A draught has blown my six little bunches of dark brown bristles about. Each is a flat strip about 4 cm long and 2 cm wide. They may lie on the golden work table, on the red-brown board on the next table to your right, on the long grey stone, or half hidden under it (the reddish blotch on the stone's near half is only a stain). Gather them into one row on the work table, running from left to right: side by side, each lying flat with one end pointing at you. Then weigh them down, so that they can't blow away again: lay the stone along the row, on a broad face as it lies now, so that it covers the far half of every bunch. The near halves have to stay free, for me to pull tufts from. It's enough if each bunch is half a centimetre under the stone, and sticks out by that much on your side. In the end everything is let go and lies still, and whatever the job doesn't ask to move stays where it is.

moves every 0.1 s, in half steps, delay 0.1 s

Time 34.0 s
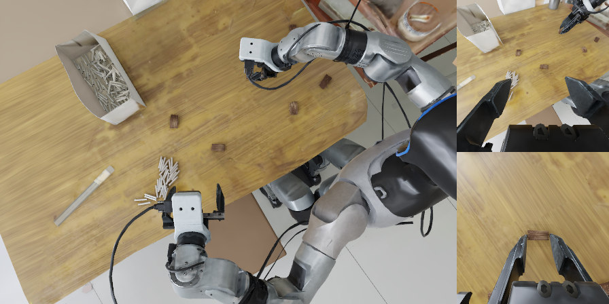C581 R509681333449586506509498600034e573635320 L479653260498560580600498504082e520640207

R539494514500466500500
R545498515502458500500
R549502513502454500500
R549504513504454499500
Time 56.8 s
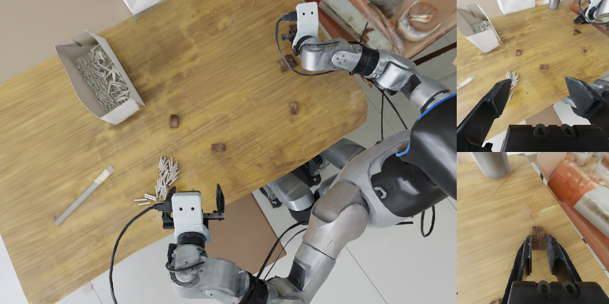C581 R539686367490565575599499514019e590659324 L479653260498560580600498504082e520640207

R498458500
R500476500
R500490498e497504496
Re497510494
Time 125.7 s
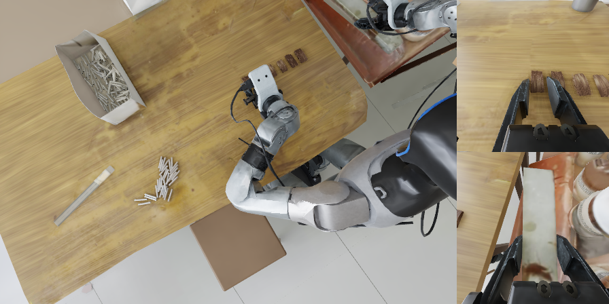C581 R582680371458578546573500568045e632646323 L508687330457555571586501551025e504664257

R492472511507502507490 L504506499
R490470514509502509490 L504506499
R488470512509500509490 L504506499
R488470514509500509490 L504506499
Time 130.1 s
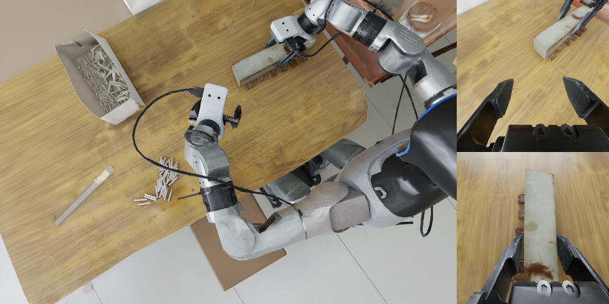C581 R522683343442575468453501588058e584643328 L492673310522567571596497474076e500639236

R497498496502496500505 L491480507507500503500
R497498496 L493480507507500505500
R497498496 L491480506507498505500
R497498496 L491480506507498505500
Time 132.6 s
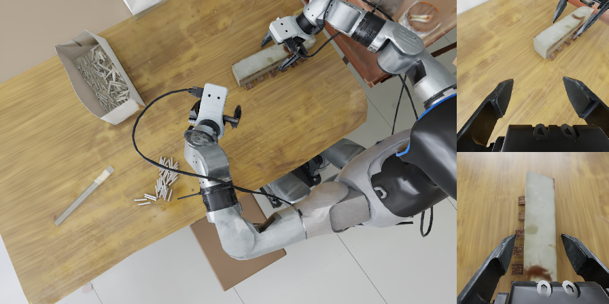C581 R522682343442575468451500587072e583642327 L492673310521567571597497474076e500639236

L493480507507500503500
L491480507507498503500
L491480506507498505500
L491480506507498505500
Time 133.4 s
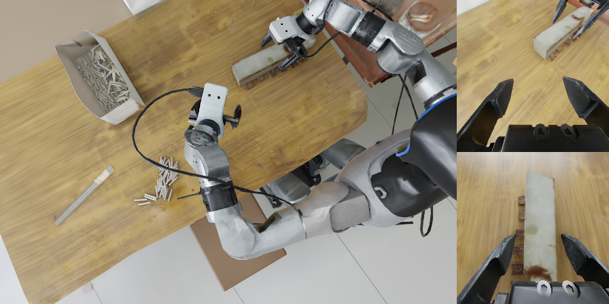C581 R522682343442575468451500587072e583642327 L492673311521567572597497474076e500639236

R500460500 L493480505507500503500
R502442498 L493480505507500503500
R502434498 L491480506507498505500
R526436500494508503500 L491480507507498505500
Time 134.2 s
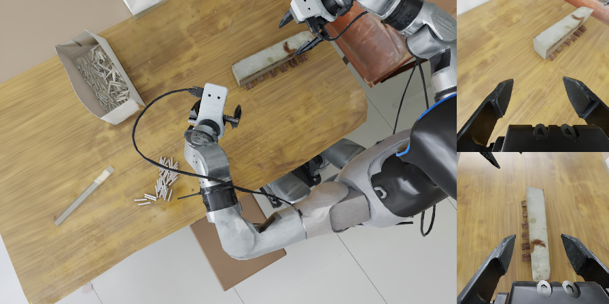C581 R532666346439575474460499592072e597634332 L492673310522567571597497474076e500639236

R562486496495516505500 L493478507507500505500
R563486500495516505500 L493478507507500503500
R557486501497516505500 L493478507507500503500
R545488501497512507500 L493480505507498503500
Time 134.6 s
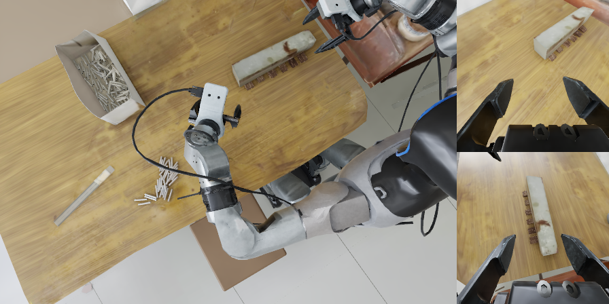C581 R544665347436574480471500596072e610634332 L492672311522566572596497474076e500639236

R538490500497512507500e541512491 L491482506507498505500
R533492503499510504500 L491482506507498505500
R527490504501510504500 L491478507507498505500
R517490507501508504500 L491480506507498505500
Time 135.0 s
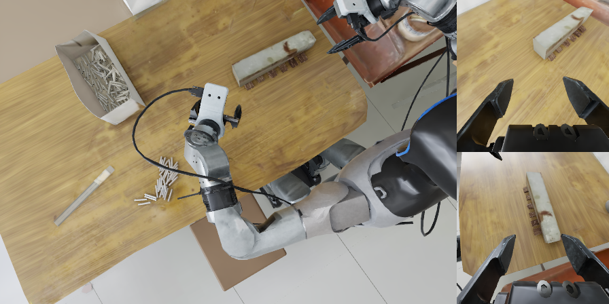C581 R551664347434573483476501597072e618635331 L492673311522566572596496474076e500639236

R517494505499506504500 L491480506507498505500
R515496504499506504500 L493480507507500505500
R517496505498506502500 L493478507507500503500
R515494504499506504500 L491478507507500505500
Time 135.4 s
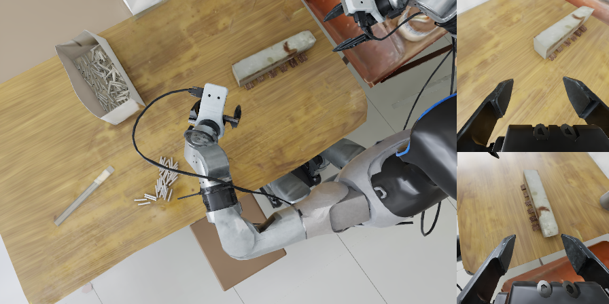C581 R554664348433573486480501598072e621635330 L492673311521566572597497474076e500639236

R517494505499506504500 L491480506507498503500
R517496503499506504500 L491482506507498505500
R509494503 L491482506507498505500
R504496501 L491480506507498505500
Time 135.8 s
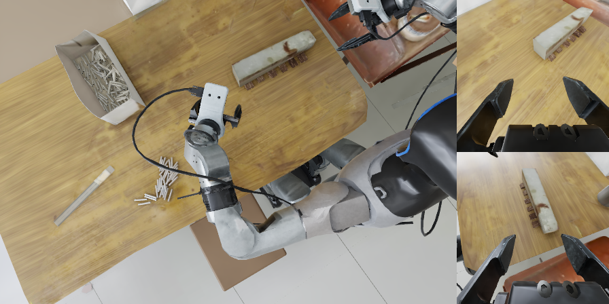C581 R557663348432572487482501598072e623635329 L492673311522566572596497474076e500639236

R503496504 L491480506507498505500
R503496504 L491480506507498505500
R503496504 L491480506507498503500
R503498504 L493478507507500503500
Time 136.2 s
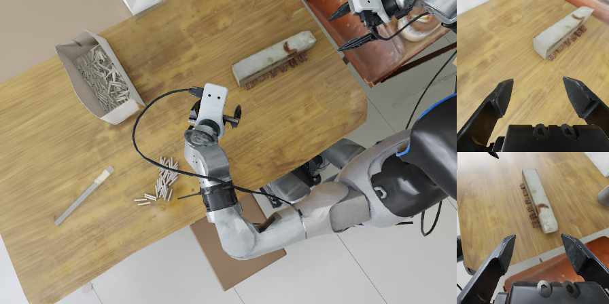C581 R557663348432572487482501598072e624635329 L492673311522566572597497474076e500639236

R503498504 L491478506507498503500
R503498504 L491480506507498505500
R503496504 L491482506507498505500
R503496504 L491480506507498505500
R502498502 L491478506507498505500
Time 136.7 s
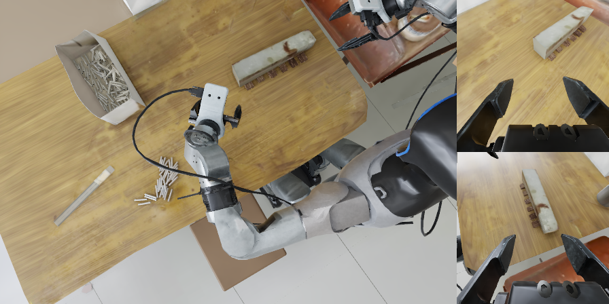C581 R557663348432572487482501598072e624635329 L492673310522566571596496474076e500639236

L491478506507498505500
L491478506507498503500
L493478507507500503500
L493478505507498503500
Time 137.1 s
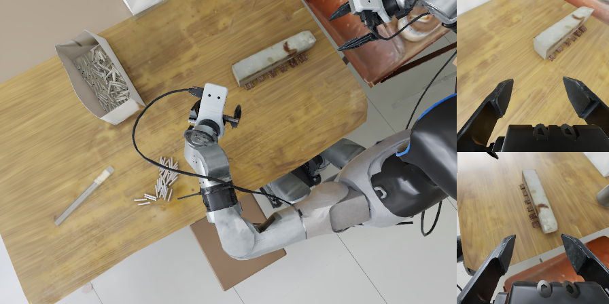C581 R557663348432572487483501598072e624635329 L492673311521566572597497474076e500639236

L491480507507498505500
L491480506507498505500
L491480506507498505500
L493480507507500503500
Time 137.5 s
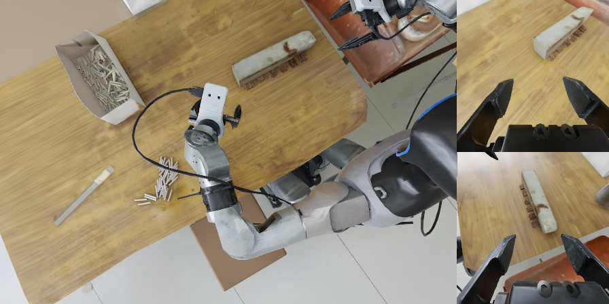C581 R557663348431571488483501599072e624635329 L492673310522567571597497474076e500639236

L493478507507500503500
L491480506507498505500
L491482506507498505500
L491482506507498505500
L491478507507498505500
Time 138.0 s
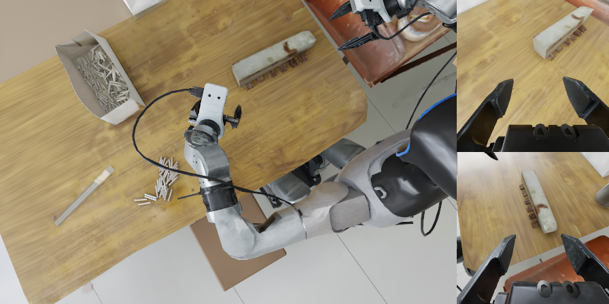C581 R557663348431571488483501599072e624635329 L492673310522567571596496474076e500639236

L491478507507498505500
L491480506507498505500
L493480505507500503500
L493478507507500503500
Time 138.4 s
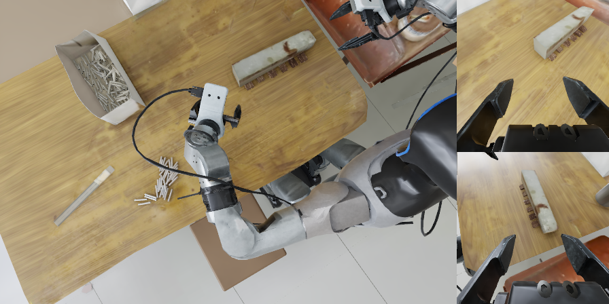C581 R557663348431571488483501599072e624635329 L492673310521567571597497474076e500639236

L491478507507498505500
L491480506507498505500
L491482506507498505500
L491480506507498505500
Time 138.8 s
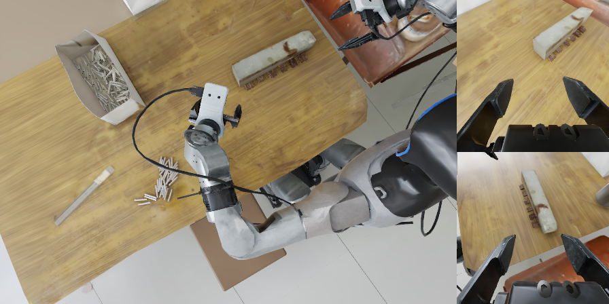C581 R557663348431571488483501599072e624635329 L492673311522567571596496474076e500639236

L491480506507498505500
L491480506507498503500
L493480505507500503500
L493478507507500505500
L491478507507498505500
L491480507507498505500
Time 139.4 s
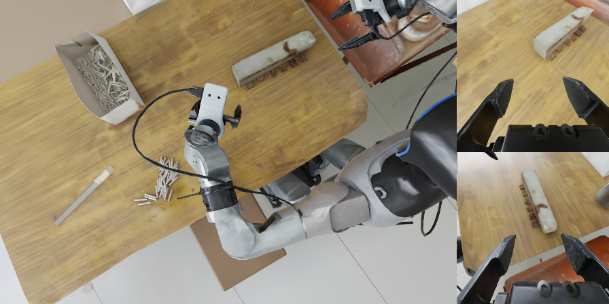C581 R557663348431571488483501599072e624635329 L492673311522566571596497474076e500639236

L491480506507498505500
L491480506507498505500
L493480507507500503500
L493480507507500503500
L491480506507498505500
L491482506507498505500
L491482506507498505500
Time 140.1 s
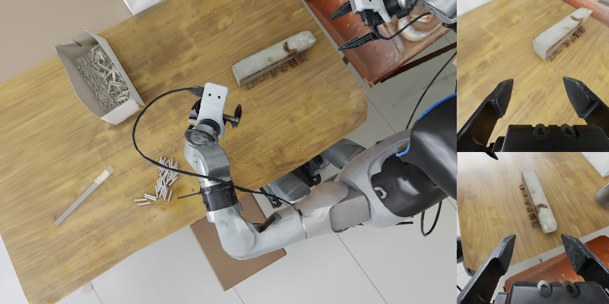C581 R557663348431571488483501599072e624635329 L492673311522566571596496474076e500639236

L491478507507498505500
L491478506507498505500
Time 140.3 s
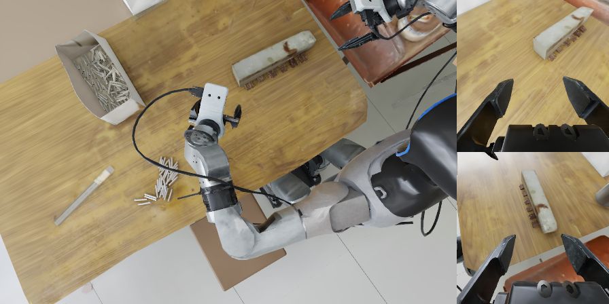C581 R557663348431571488483501599072e624635329 L492673311522566572596497474076e500639236

done
